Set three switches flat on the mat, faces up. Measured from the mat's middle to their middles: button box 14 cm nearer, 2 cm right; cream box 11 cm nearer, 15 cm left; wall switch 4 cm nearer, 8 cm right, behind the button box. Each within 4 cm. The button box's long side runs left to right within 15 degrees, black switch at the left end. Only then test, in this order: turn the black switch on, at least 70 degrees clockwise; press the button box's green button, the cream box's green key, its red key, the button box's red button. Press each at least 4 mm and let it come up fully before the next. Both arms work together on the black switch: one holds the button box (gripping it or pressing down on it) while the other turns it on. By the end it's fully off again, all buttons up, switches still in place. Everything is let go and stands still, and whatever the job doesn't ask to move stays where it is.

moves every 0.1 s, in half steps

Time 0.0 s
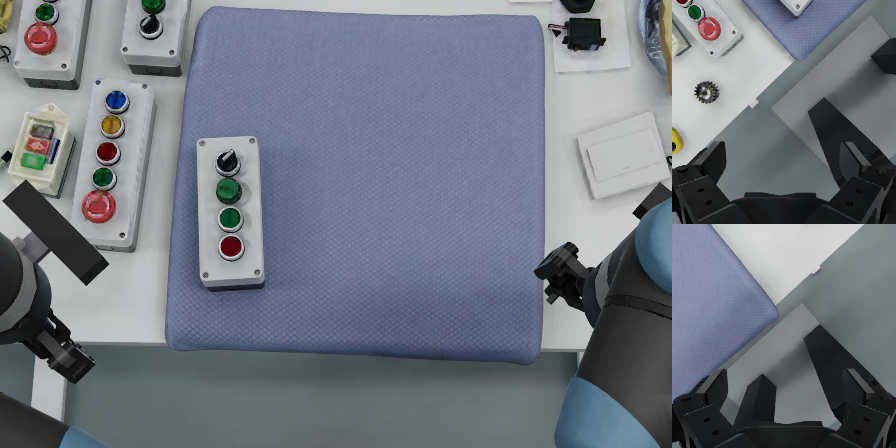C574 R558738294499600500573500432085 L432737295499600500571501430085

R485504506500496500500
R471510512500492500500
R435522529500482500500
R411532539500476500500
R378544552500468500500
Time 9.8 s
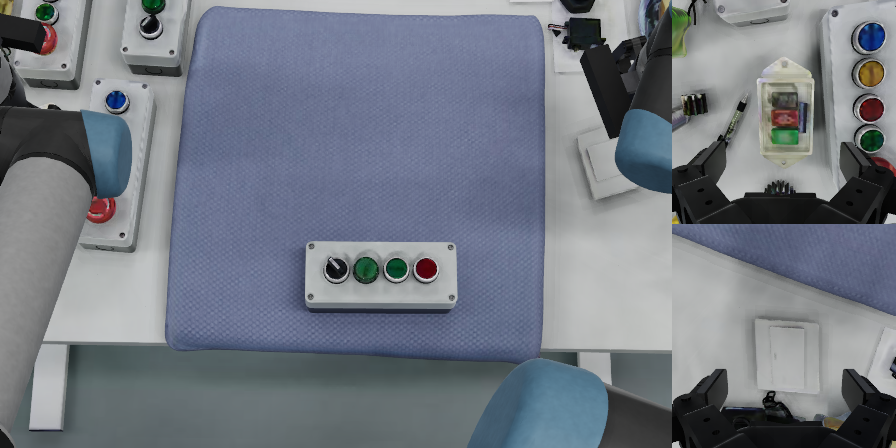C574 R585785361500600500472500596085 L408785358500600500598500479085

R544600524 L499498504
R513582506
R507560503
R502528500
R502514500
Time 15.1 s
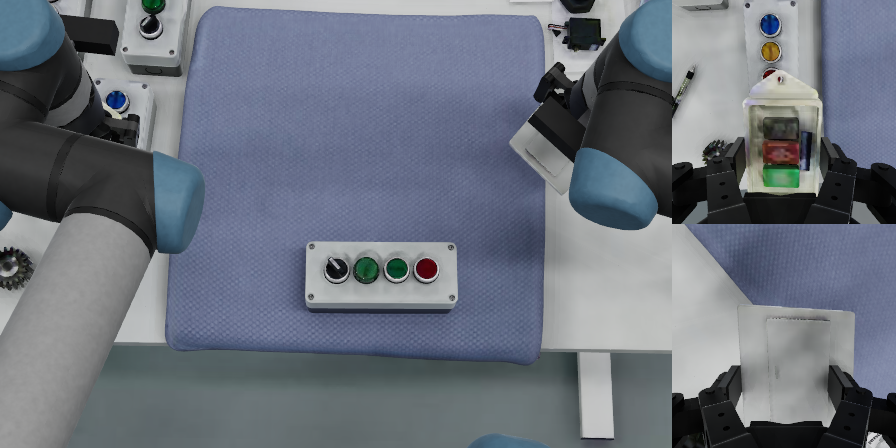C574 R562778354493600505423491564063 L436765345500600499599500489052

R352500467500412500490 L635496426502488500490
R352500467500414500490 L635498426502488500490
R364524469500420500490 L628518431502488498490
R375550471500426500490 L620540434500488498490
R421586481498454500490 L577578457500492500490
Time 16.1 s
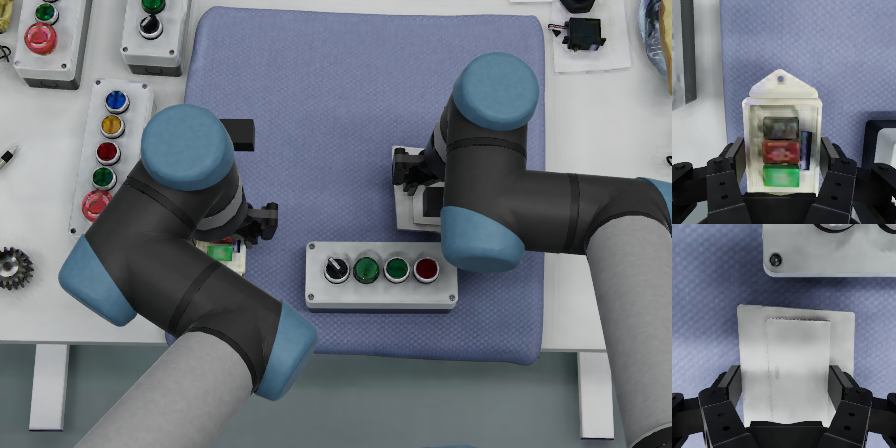C574 R529796347491600500400491502063 L467784328500600499600500499052

R498506498
R498506498
R498506498
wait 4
R500506500 L500508500
R500512500 L500514500
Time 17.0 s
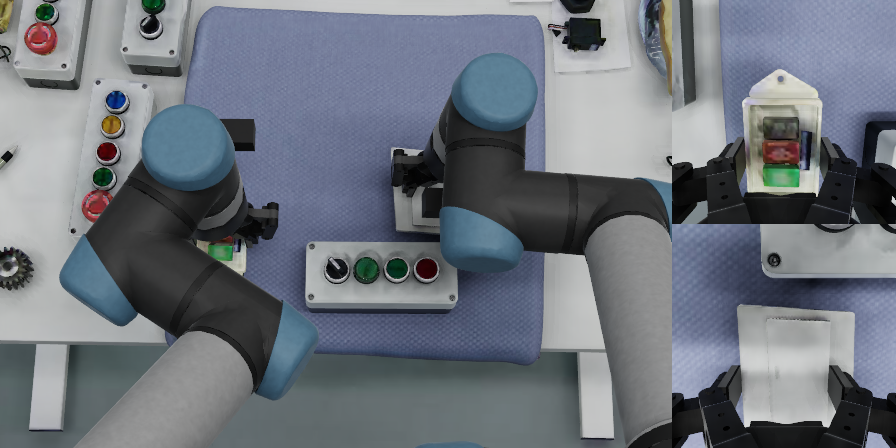C574 R529798346491600500400491502063 L467785328500600500600500499052

R500516500 L500520500
R498518500 L500518500
R498512498 L500512498
R500506498 L500506498
hold
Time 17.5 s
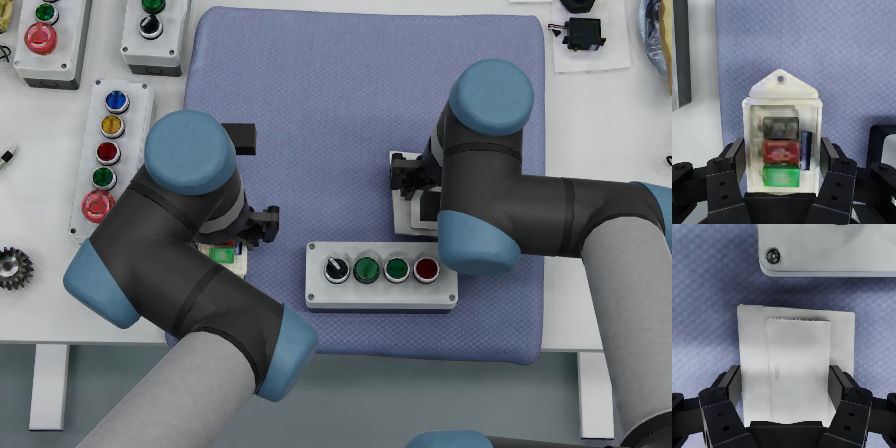C574 R529800346491600500400491501063 L467788328500600500600500499052

hold
hold
R500498500500500500514 L500500500500500500520
R500498500500500500511 L500500500500500500520
R500498500500500500511 L500500500500500500520
R500498500500500500506 L500500500500500500515
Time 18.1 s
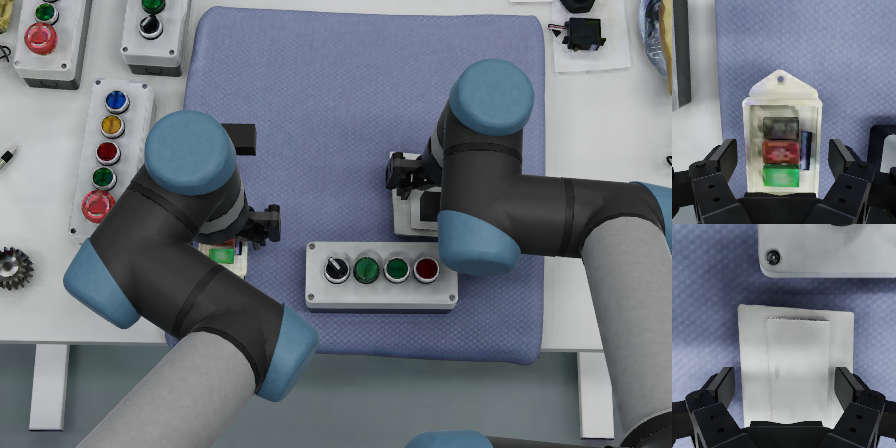C574 R529800346491600500400491501074 L467788328500600500600500499070

R500482500
R500466500 L500498500
R500424502 L500484500
R500396502 L500470500
R501376490495522507500 L500446500
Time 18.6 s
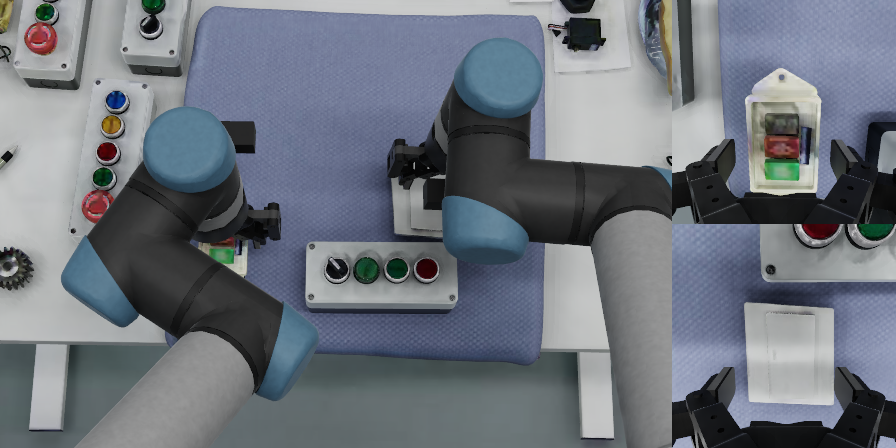C574 R529787346491600499400491502074 L467785328499600499600501499072

R498380474486544512500 L500430500
R497426454475576522500 L518424497502490498500
R494470444467590525500 L533430493502478498500
R495506438463602527500 L563456485502458500500
R495506438463602527500 L580476481500446500500
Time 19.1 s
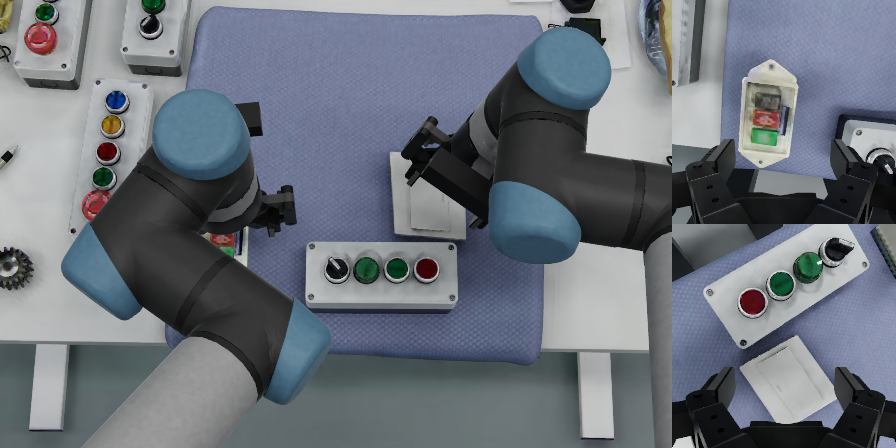C574 R528776335470595489423483562074 L474773326500600500599500515072

R495506438463602527500 L594494477500438500500
R495506438464602529500 L592496477500438500500
R496506442465594527500 L592498477500440500500
R496506446469588525500 L590496479500440500500
R497504462478562517500 L572498484500452500500
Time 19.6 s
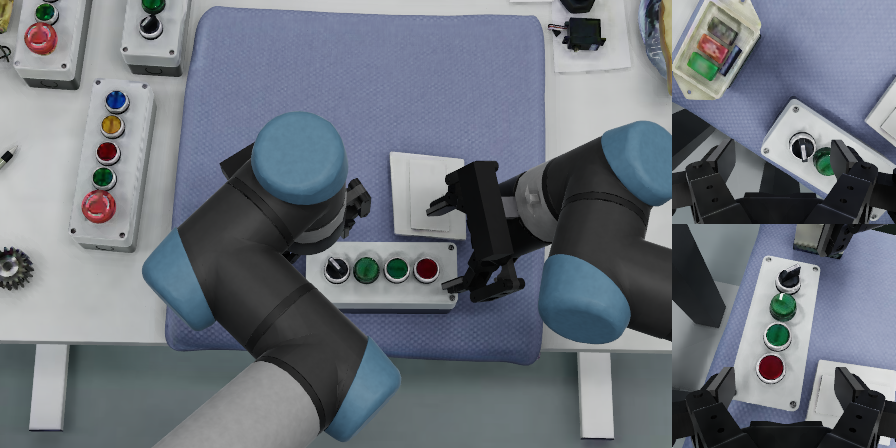C574 R526777322446584497488495599074 L494772321500600500581500558072

R498504474484544512500 L553498486500464500500
R501502490493518505500 L525498494500484500500
R501500496496508501500 L512498498500494500500
hold
hold
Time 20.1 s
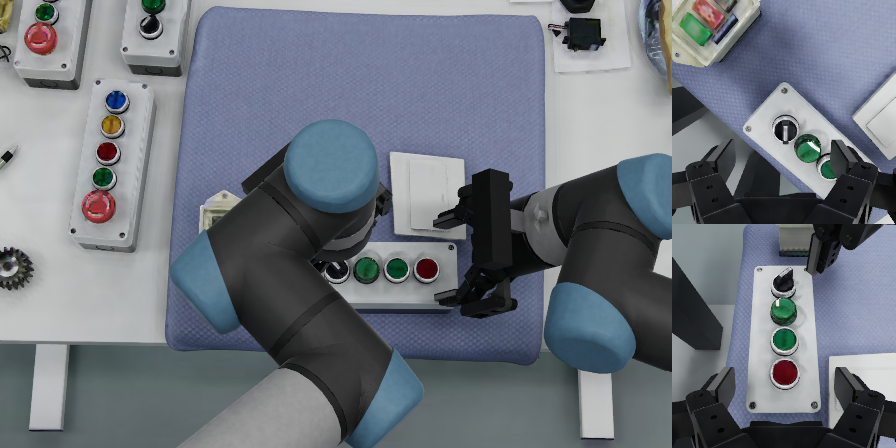C574 R526777320443582500501500600074 L498772320500600500574500567072

hold
hold
R500506500500500500467 L504514499500498500460
R500512500500500500467 L508530497500498500460
R502520500500500500469 L506542497500498500460
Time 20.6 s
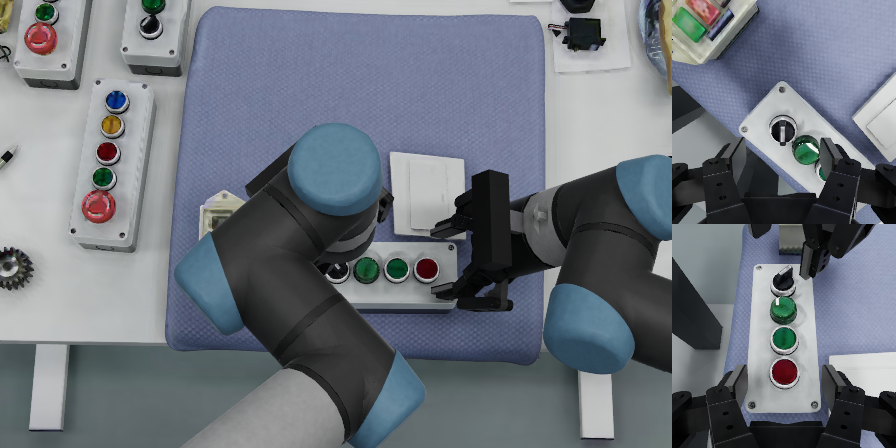C574 R526778320443582501501500600049 L499775320500600500574500568049

R502520500500500500485 L502544498500500500466
R500524498 L500540500500500500480
R500524498 L500536498500500500491
R500528498 L498522498
R500528500 L498510498
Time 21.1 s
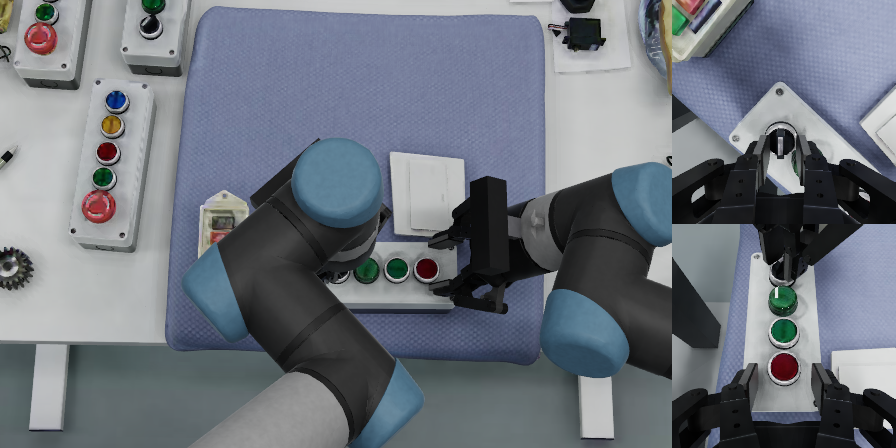C574 R526783320443582501501500600041 L500782320500600500574500568022

R500528498
R500526498
R500516498
R500510498
R500504498
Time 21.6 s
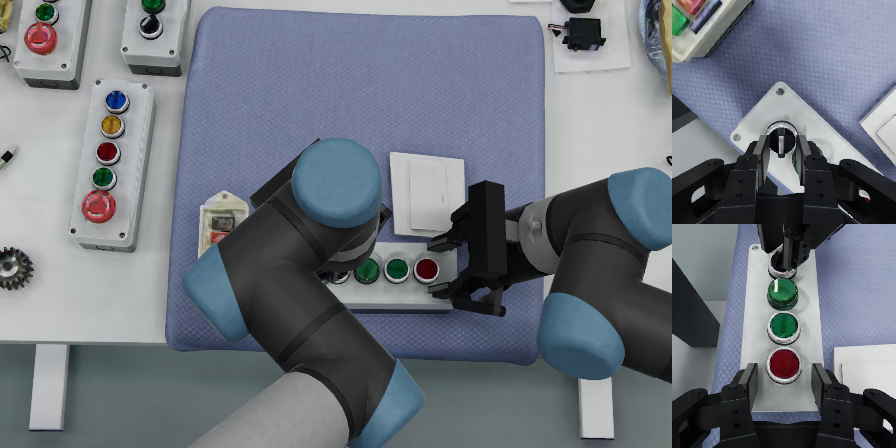C574 R526786320443582501501500600041 L500782320500600500574500568022

R500504498
R500504498
R500504498
R500504498
R500504498
R500506498 L500500500500498500478
R500508498 L500500500500498500478
R500506498 L500500500500500500478
R500506498 L500500500500500500493
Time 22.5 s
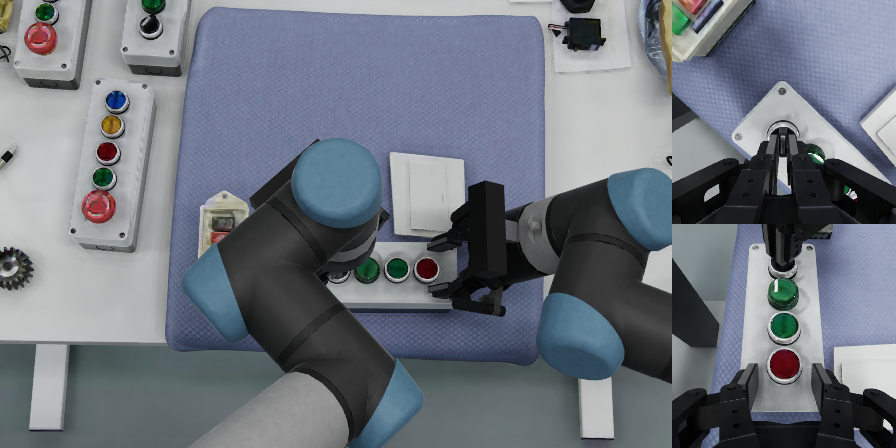C574 R526786320443582501501500600041 L500782320500600500573500568007

R499506496 L500500500500512500493
R500506498 L500500500500522500493
R499504496 L500500500500552500493
R499504496 L500500500500572500493
R499504496 L500498500500596500493
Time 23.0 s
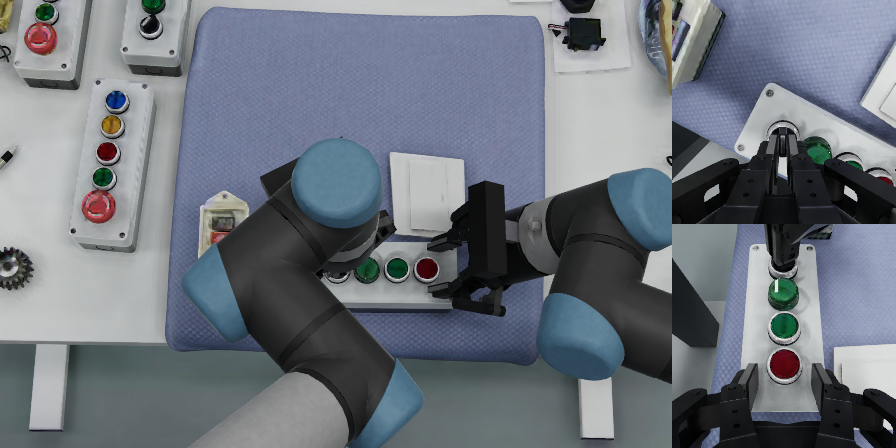C574 R526786320443582501501500600041 L500782319500600500592500540007

R500506498 L500498500500604500493
R500506498 L500498500500612500493
R499506496 L500498500500612500493
R499504496 L500498500500604500493
R499504496 L500498500500594500493
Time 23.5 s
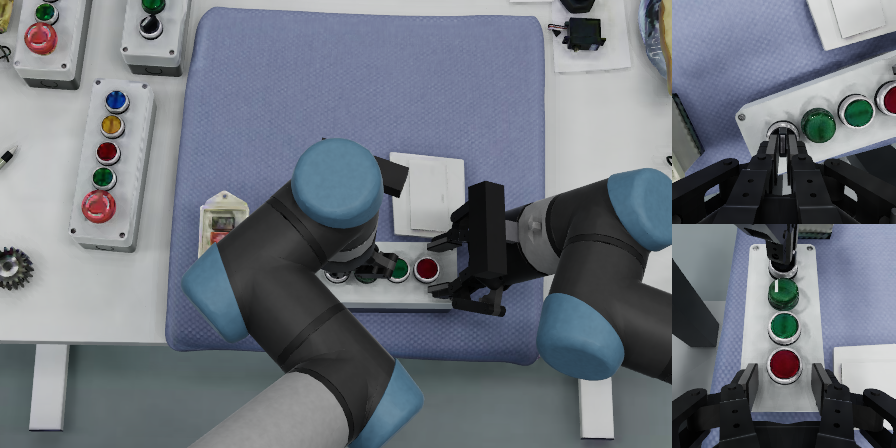C574 R526786320443582501501500600041 L499782319500600500591500459007

R499504496 L500498500500566500493
R499504496 L502498500500546500493
R499504496 L502498500500520498493
R500504498 L502498500500510498493
R499504496
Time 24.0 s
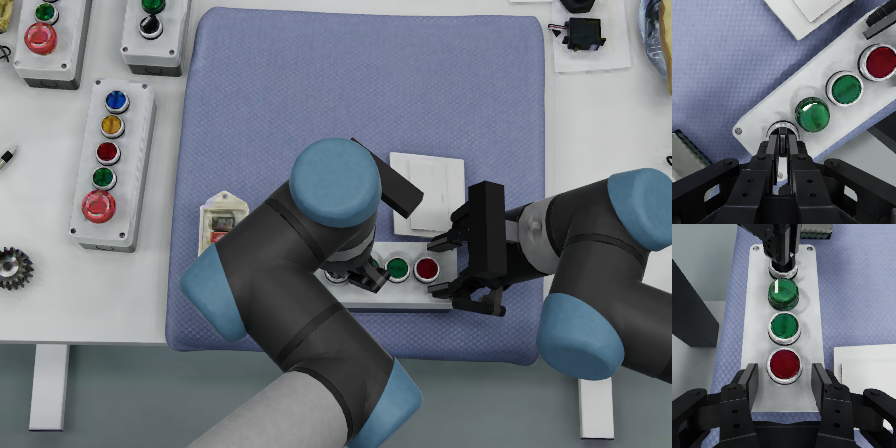C574 R526786320443582501501500600041 L499782320500600500576500436007

R499504496
R499504496
R500506498
R500506498
R500504498
R499504496
R499504496
R499504496 L502498500500500500515
R500504498 L502498500500500500515
R500504498 L502496500500500500515
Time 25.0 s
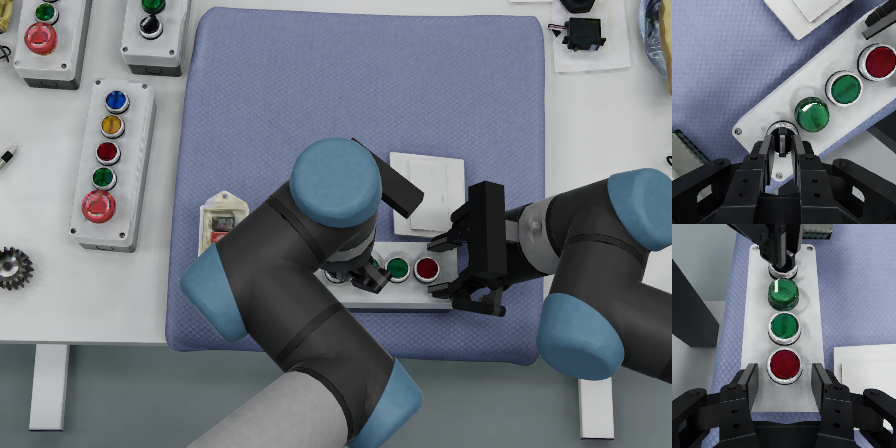C574 R526786320443582501501500600041 L499782319500600500576500436018

R499504496 L500496500500500500507
R499504496 L500482500
R499504496 L500468500
R499494496 L476448503500518500500
R499484496 L450440505500538500500
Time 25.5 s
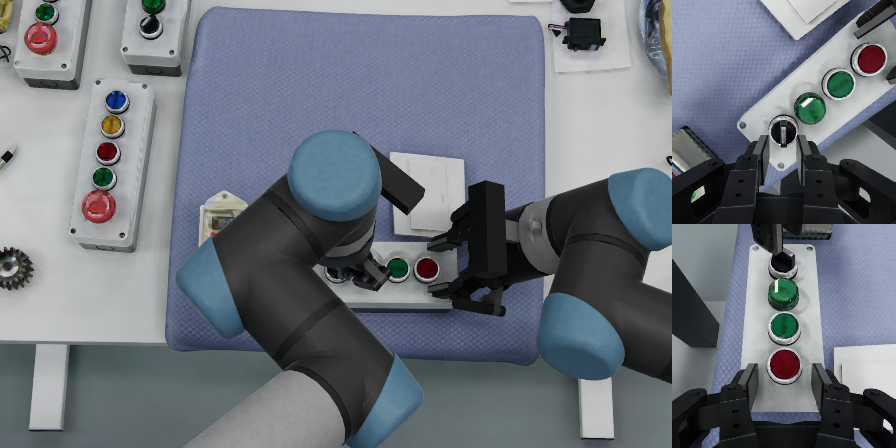C574 R526786320443582501501500600041 L498776319500600499573500431022

R492460497 L402460510500572500500
R484444500 L374484512502594500500
R458448502 L364504511502600500500
R437464501 L374504510502592500500
R439482501 L410504509500564500500
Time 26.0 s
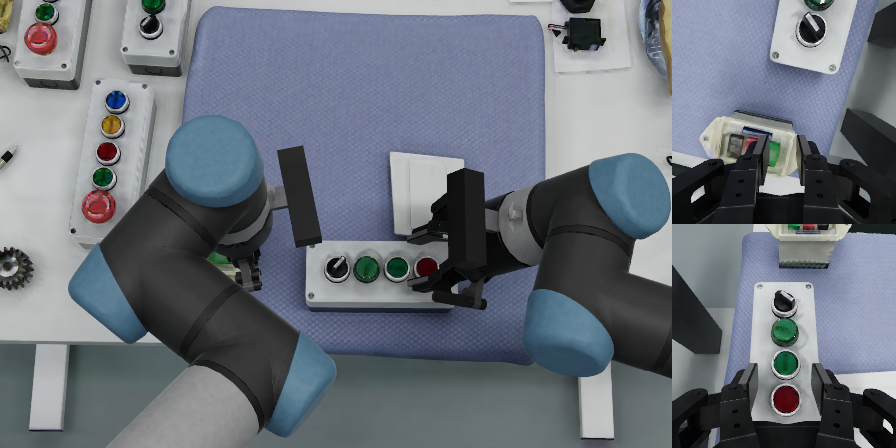C574 R519777320443582500501500600041 L473773322500600500514500401022

R458486502 L434502507500546500500
R482494503 L470502502500520500500
R492496501 L484502500500508500500
L496502499
hold
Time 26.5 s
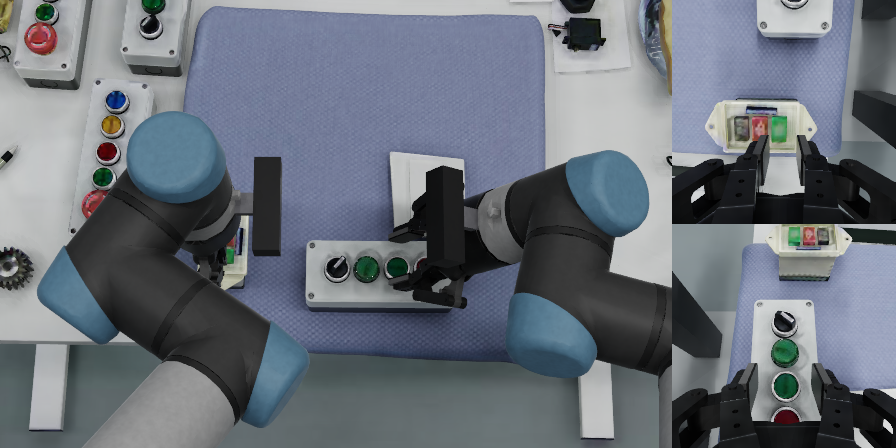C574 R515775320443582500501500600041 L467773322500600500500500400022

hold
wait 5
R500508500500498500460 L500500500500500500478
R500514502500500500460 L500500500500500500478
R500520502500500500461 L500500500500500500478
R498524500500500500477 L500500500500500500493
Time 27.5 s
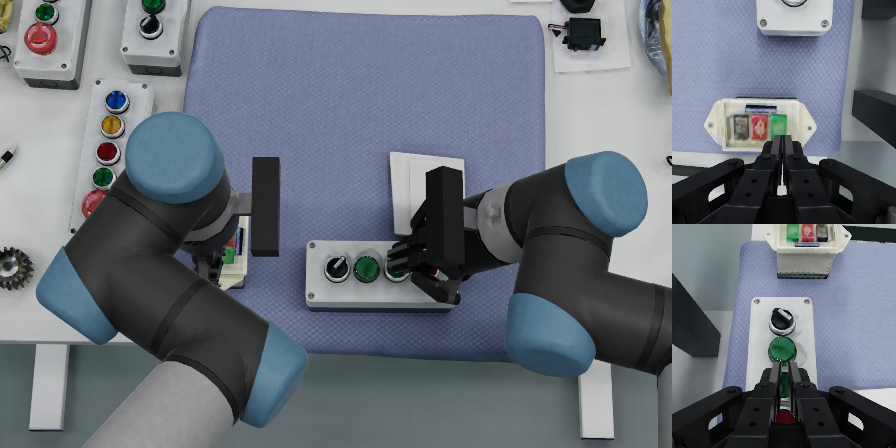C574 R515777320443582501501500600004 L467774322500600500500500400001

R498530498498500500493
R498534498
R500534498
R499532496
R499522496
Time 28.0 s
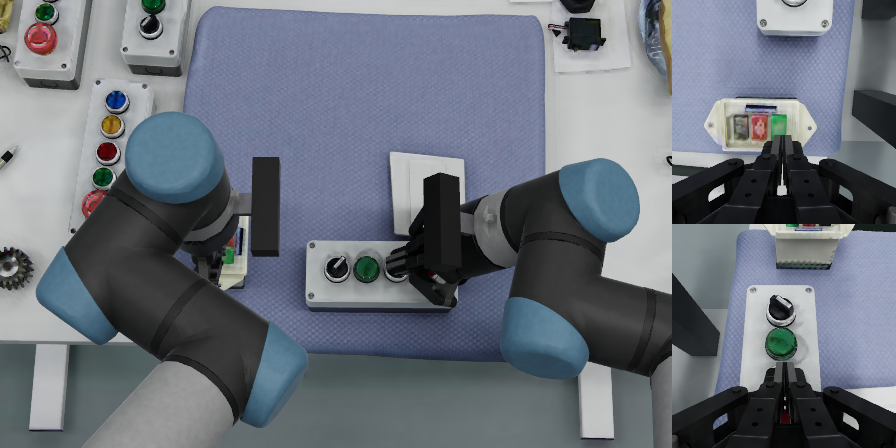C574 R515783320443582501501500600001 L467774322500600500500500400001

R499512496
R500506498
R500506498
R500504498
R500504498
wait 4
R500488498
R500476498
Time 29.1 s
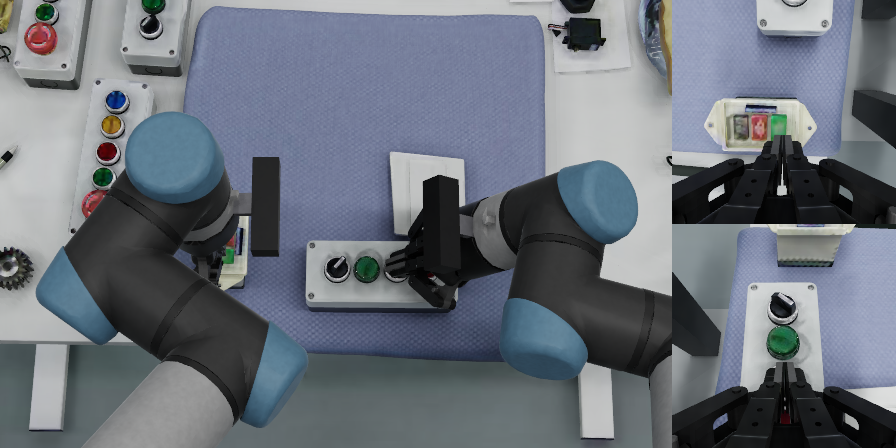C574 R515783320443582500501501600001 L467774322500600500500500400001

R520464499 L500512500
R543462502 L500526500
R551470503 L500542500
R545480502 L500548500
R525490503 L500544500
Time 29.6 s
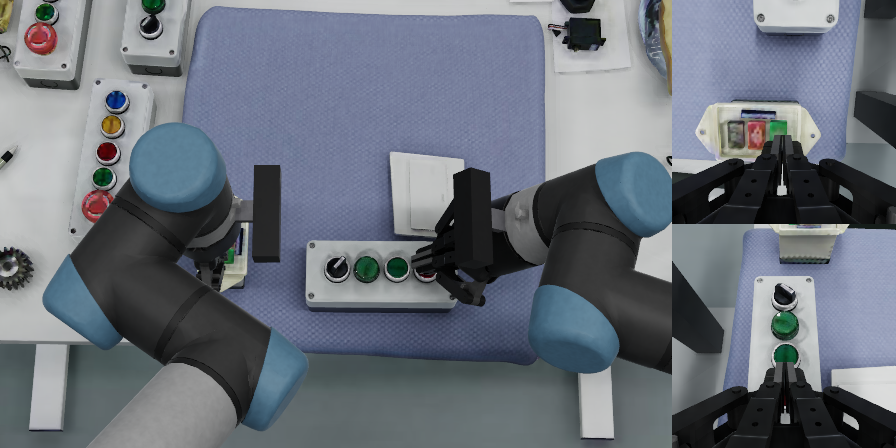C574 R522778320442582500501501600001 L467780322501600500500500400001

R512492502 L500538500
R501496504 L500532500
R500496502 L500532500
R500496502 L500520500
R500496502 L500512500
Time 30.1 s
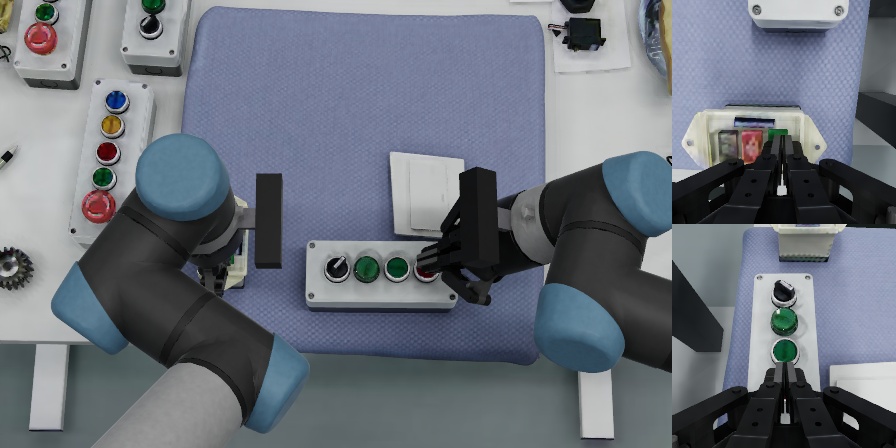C574 R523777320443582500501501600001 L467786322501600500500500400001

L500504500
hold
hold
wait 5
L500490500
L500478500
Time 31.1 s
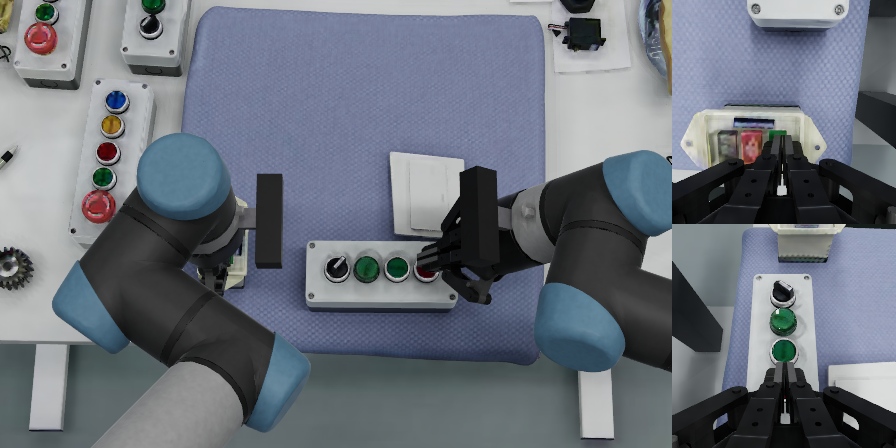C574 R523777320443582500501501600001 L467785322500600500500500400001

L499470506
L500468512
L499478524
L501488532
L500506530
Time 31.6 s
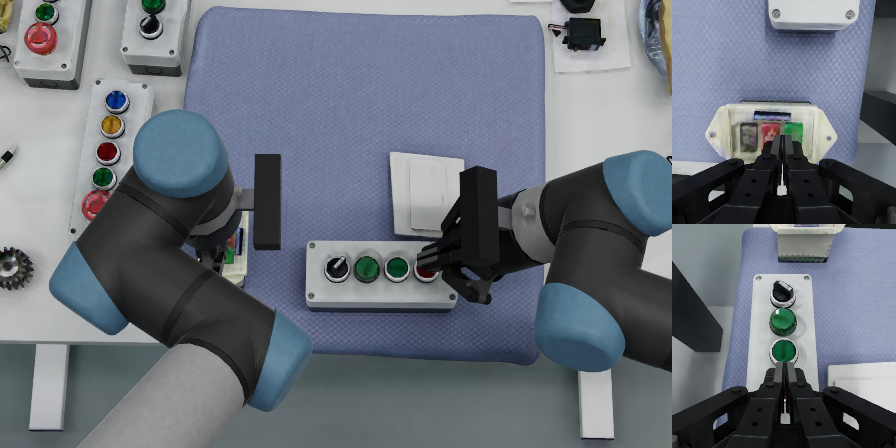C574 R523777320443582500501501600001 L466781326500600500500500400001

L501516520
L501522510
L501522504
L500516500
L500508498
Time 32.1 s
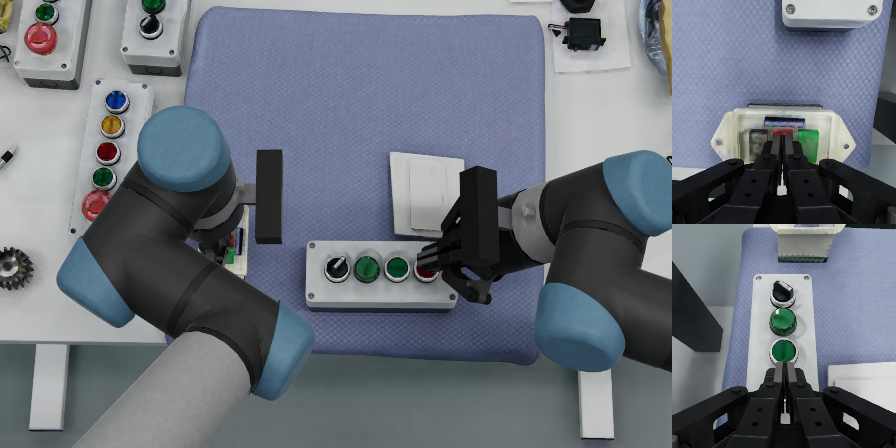C574 R523777320443582500501501600001 L467785328500600500500500400001

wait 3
L500490500
L500478500
L500456500
L500440500
R502510500 L502442502
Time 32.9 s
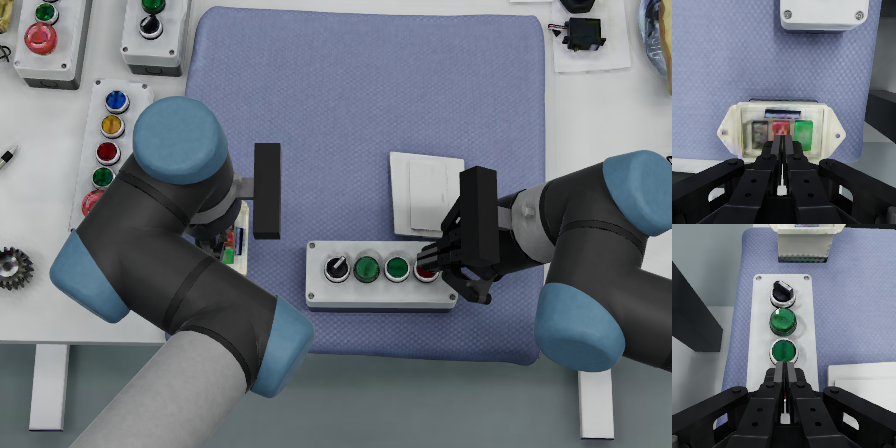C574 R523777320443582500501501600001 L466779328500600499500499400001

R502518500 L502454502
R502528498 L502474502
R500530498 L502484502
R500532498 L502492502
R500530498 L502492502
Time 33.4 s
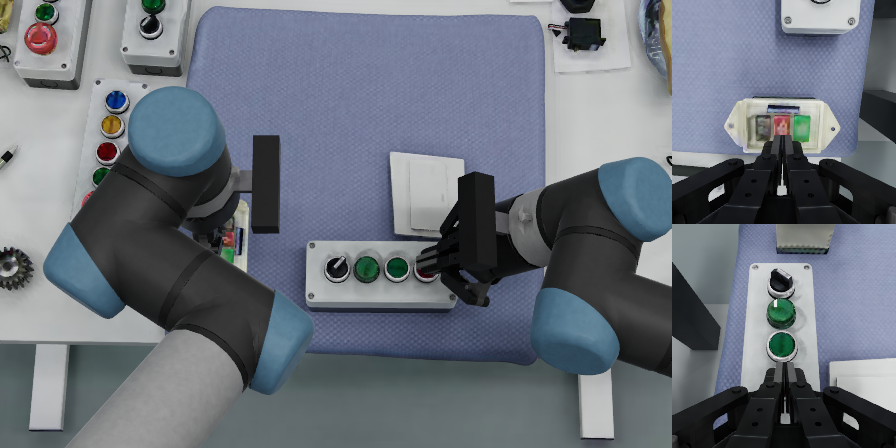C574 R523782320443582501501500600001 L466775328500600500500500400001

R499522496 L500494502
R499512496
R499506496
R499506496
R499506496
R499504496
R502504498
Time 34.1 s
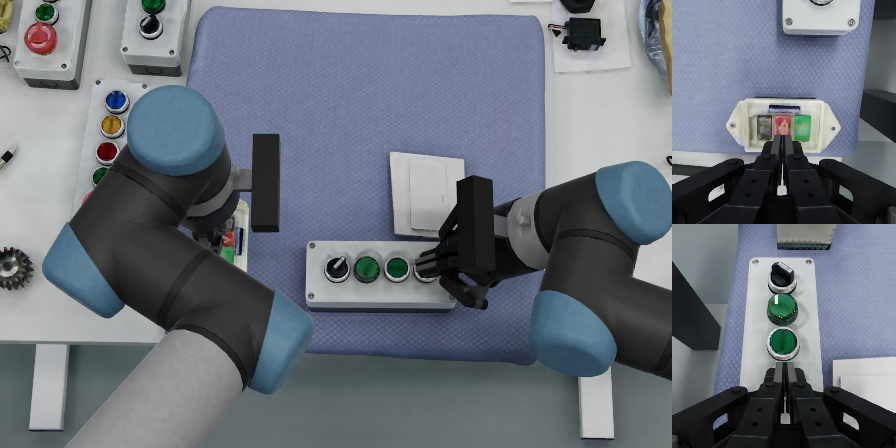C574 R523784320443582500501500600001 L467774328500600500500500400001

R502502498
hold
hold
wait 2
R500484500 L512500496500490500521
R500466500 L523500495500480500521
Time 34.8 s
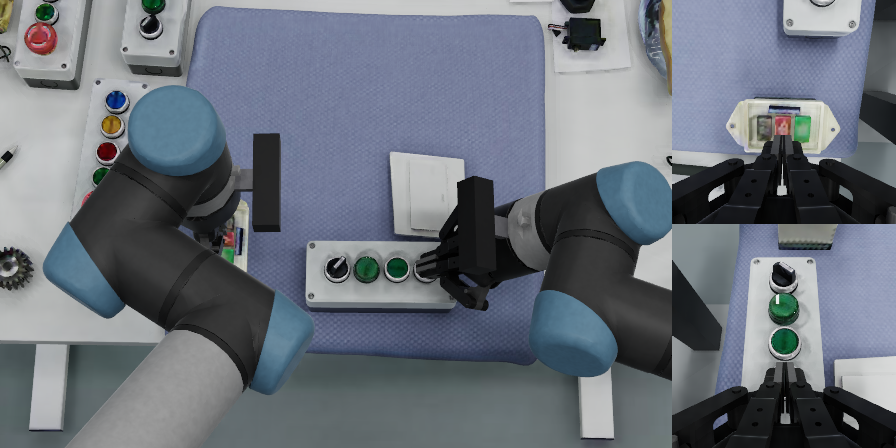C574 R523783320443582500501501600001 L467774328500600500503500400007

R512458500 L553498486500458500521
R526464500 L574496481500446500509
R522480501 L603496471498424500500
R510490503 L617496467498414502500
R500496502 L613498468498416502500
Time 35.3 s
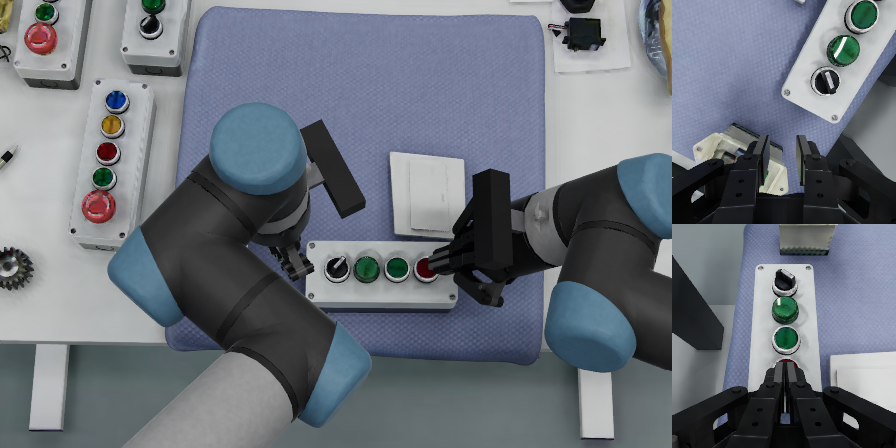C574 R526778319443582500501501600001 L487772323500600500552500414022

R500496502 L601500471500426502500
R500496502 L570502482500450500500
L551502487500464500500
L521504495498484500500
L510504497498492500500
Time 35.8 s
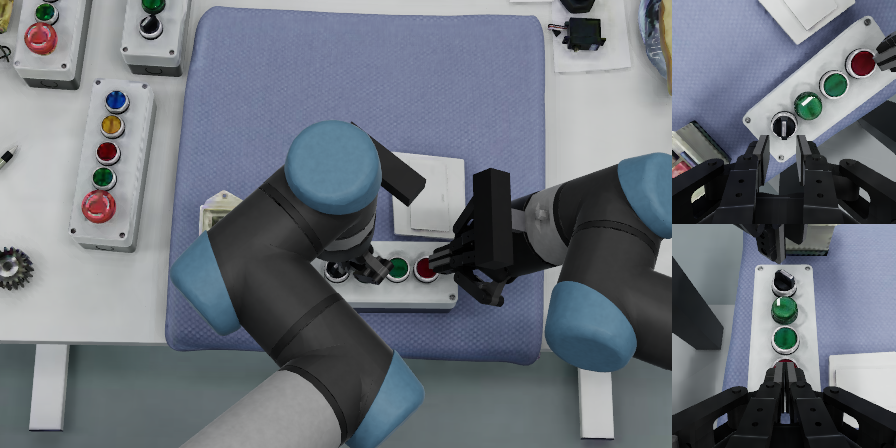C574 R526778320443582500501501600001 L499772320500600500577500436022

L502506498
L502506498
L502506500
L502506500
L500504500
hold
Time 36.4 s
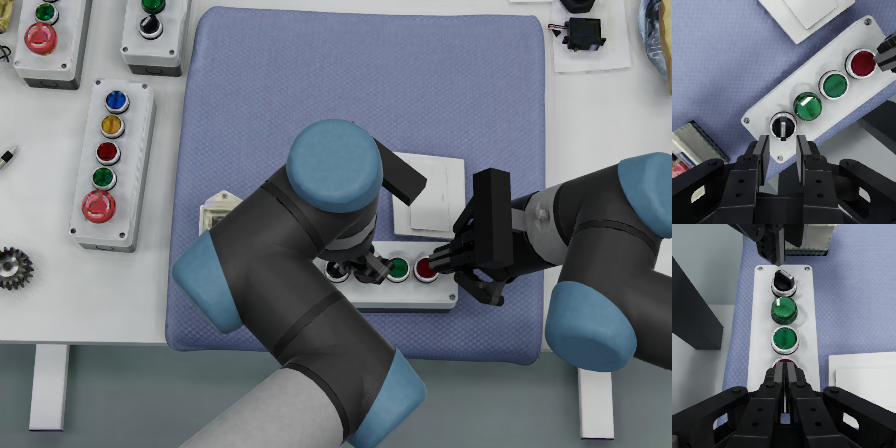C574 R527778320443582500501501600001 L499772320500600500577500436022

hold
R500506500502500500540 L500516498
R500514500502500500540 L500532498
R500520500500500500538 L500546498
R500522498498500500524 L500546500
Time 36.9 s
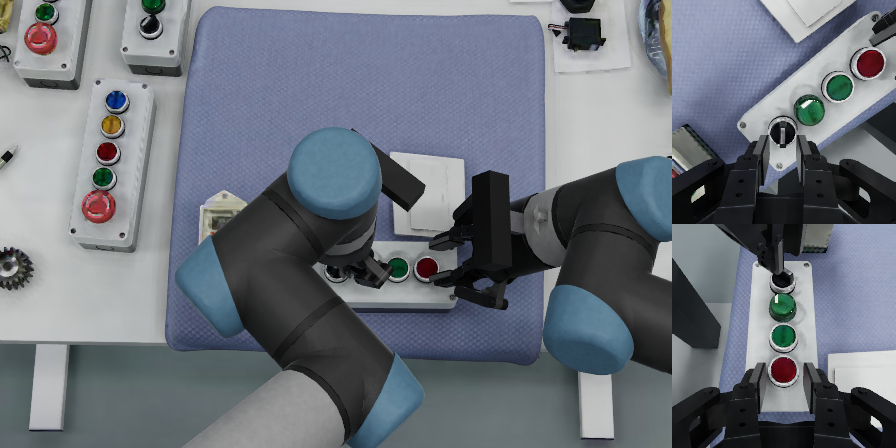C574 R527779320443582501501500600035 L499777320500600500577500436022

R500524498498500500511 L500540500
R499526496 L500534500
R499528496 L500520498
R499530496 L498512498
R499530496
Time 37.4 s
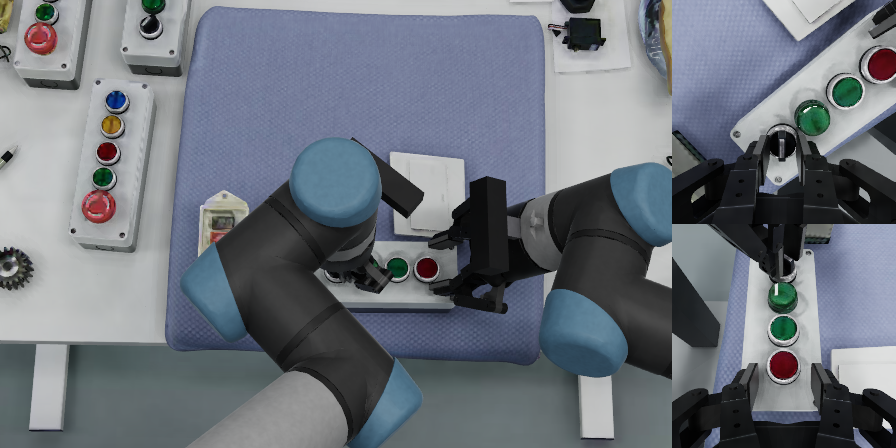C574 R527784320443582501501500600041 L500782320500600500577500436022

R499528496
R499518496
R499512496
R499508496
R499508496
R499506496
R499506496
R499506496
R499506496
